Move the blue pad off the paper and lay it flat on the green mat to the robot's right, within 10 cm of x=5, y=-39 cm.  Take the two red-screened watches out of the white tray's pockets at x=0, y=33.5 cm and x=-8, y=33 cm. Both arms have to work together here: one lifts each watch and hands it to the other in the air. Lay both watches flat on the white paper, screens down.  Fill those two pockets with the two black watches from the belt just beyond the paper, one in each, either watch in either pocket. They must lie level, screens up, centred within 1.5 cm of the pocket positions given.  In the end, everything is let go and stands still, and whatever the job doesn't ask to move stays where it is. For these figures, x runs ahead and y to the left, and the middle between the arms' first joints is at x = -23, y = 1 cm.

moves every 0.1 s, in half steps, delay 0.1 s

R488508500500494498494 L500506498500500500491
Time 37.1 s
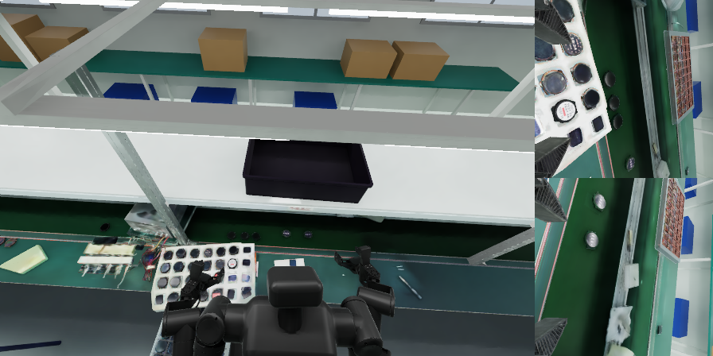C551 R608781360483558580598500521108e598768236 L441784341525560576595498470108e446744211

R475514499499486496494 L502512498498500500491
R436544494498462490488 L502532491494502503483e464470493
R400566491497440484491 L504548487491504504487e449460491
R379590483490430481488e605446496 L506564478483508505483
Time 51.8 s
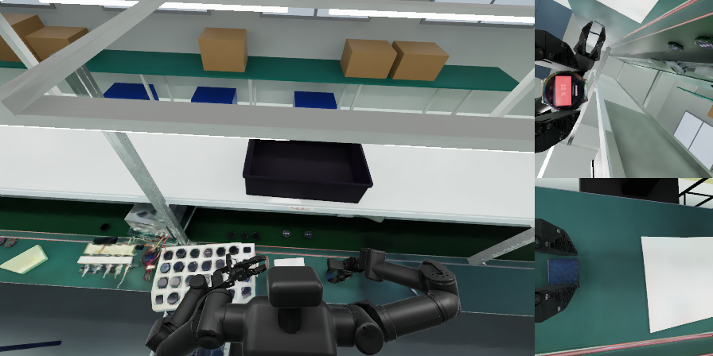C551 R596821335467594501506501600037e649697285 L507784342593492535479409536053e415757257

R539496482503514504490e503472473
R568508481504516499490
R598528461502522498490
R580542458497518496490
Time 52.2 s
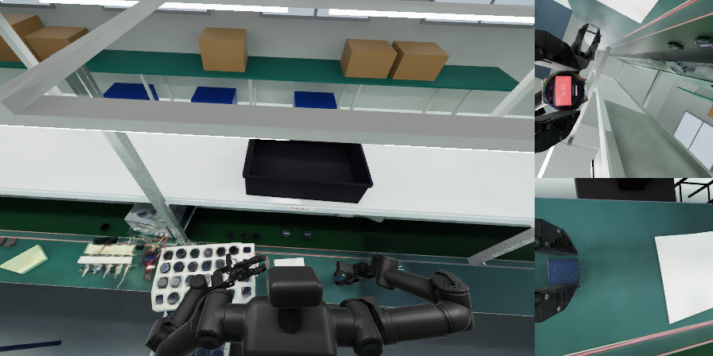C551 R607824330465594507519499598037e651694278 L507784342593492535479409536053e415757257

R542544476498508498490
R509530494
R501518496
R498506502
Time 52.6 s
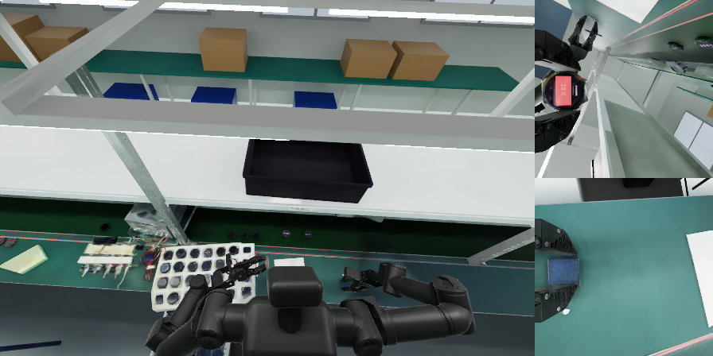C551 R613830327466594508522500598037e651696276 L507784342593492535479409536053e415757257

hold
hold
hold
hold
R500500500500500500521
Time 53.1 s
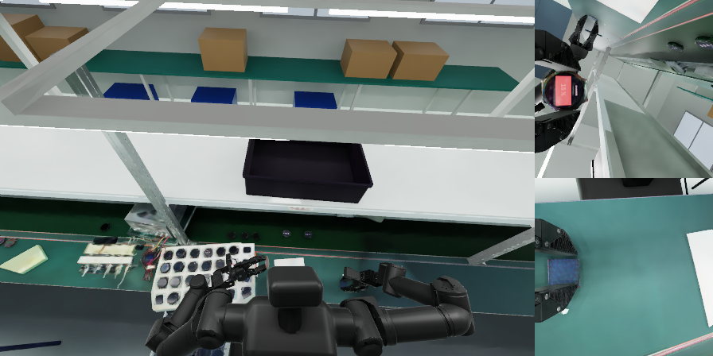C551 R613830327466594508522500598037e651697276 L507784342593492535479409536054e415757257

R500498500500500500521
R500496500500500500517
R500494500500500500507
R492468500500500502507
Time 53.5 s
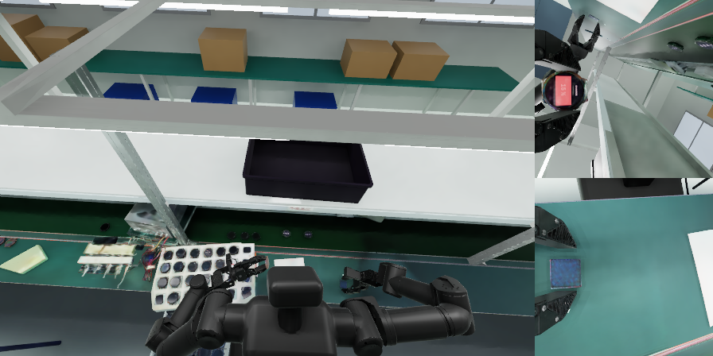C551 R613830327467594508522500598056e651694277 L507784342593492535479409536054e415757257

R486442503501500504505
R451434509498500521510
R413438513497504537508
R381444519497506549512
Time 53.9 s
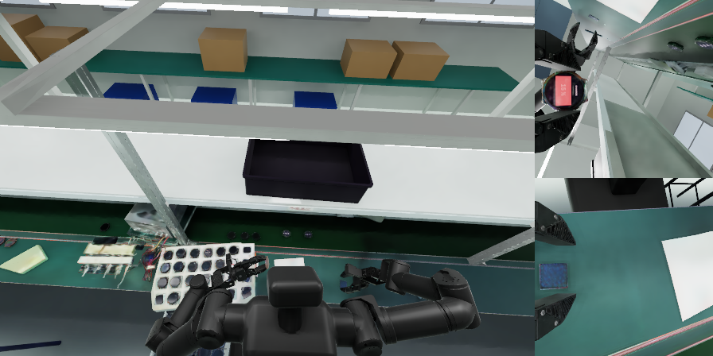C551 R603818328453588507523505597066e650691278 L507784342593492535479409536054e415757257

R368446521496506556508
R360444525497506560511
R359444527497508560508
R358444525497508560508
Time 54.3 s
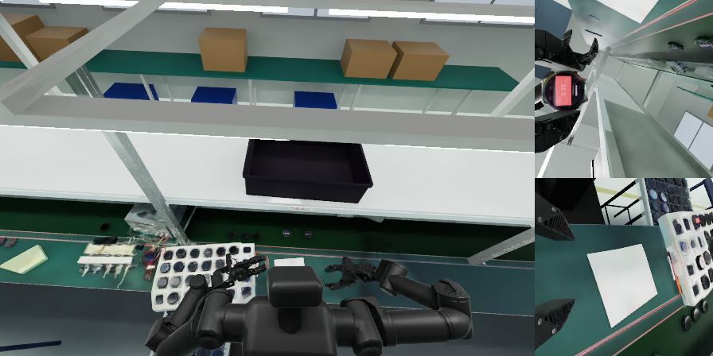C551 R575808331423563506522518596077e651707271 L507784342593492535479409536054e415757257

R359442527498508562500
R359438531498508562500
R357438531498508562500
R357440528496508562500
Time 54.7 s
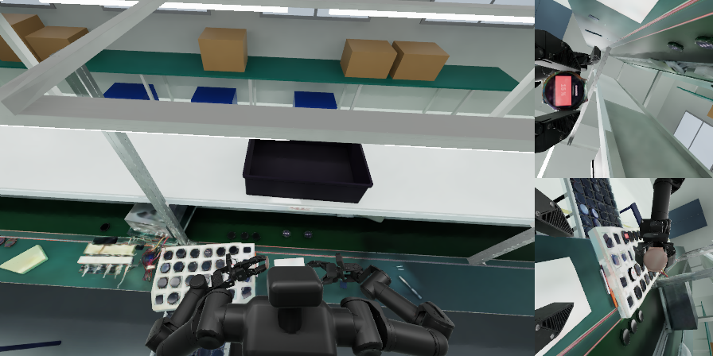C551 R547797335404526508516529594082e643735262 L507784342593492535479409536054e415757257

R358440523495506560500
R366444522496506556500
R374446522498506551500e385606498
R397462518498504533500e409574501
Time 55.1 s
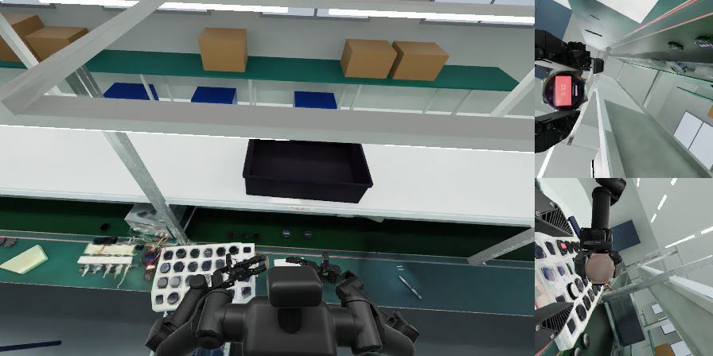C551 R521786339401488512507537593082e626758260 L507784342593492535479409536054e415757257

R415474514499502516500
R435482512
R443484509
R468488504
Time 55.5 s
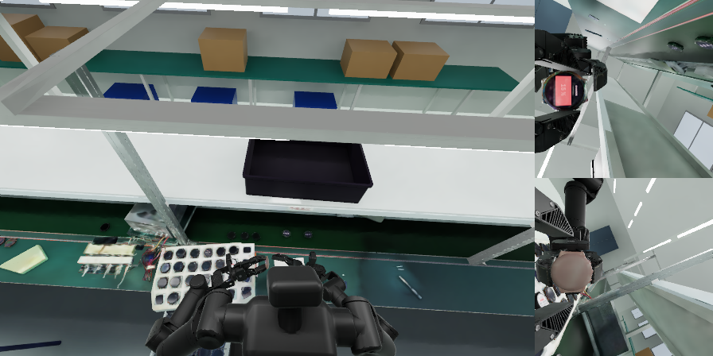C551 R507783341403482514506539592082e615766261 L507784342593492535479409536054e415757257

R484490501
R494496501502500500460
R496496501502500500460
R498496500500500500467
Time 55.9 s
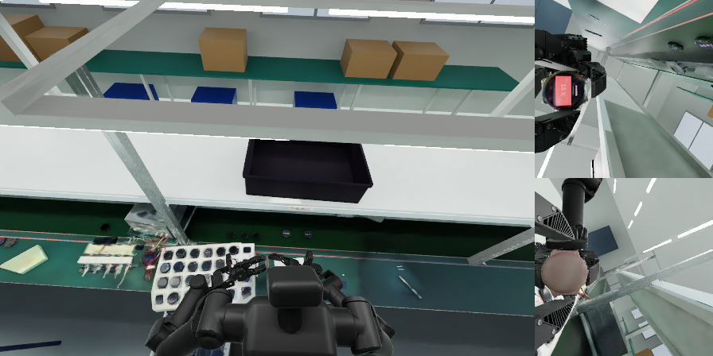C551 R505782341403481513505538592056e613767262 L507784342593492535479409536054e415757257

R498496502500500500486
R498496502500500500487
R498496502500500500487
hold
hold
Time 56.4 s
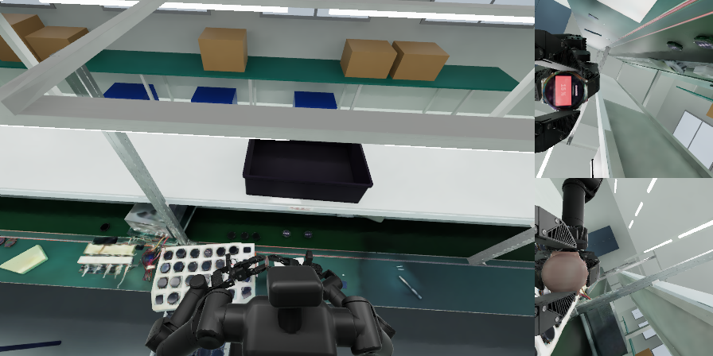C551 R505782341403482513505538592056e613767262 L507784342593492535478409536054e415757257

hold
L502500498500500500520
L502502498500500500520
R502498500 L500502498500500500517
R504502497 L496500501500500500507
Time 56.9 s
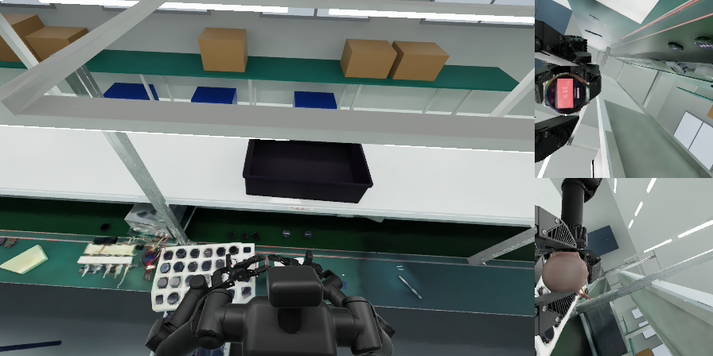C551 R505781341403482513506538592056e614767262 L507784342593492535479409536071e414757256

R530512496501500496490 L470502492
R554522496500500490490 L444504482502502502500
R560548503497506462490 L430520475515512515500
R551566509495508440490 L432526472527524525500
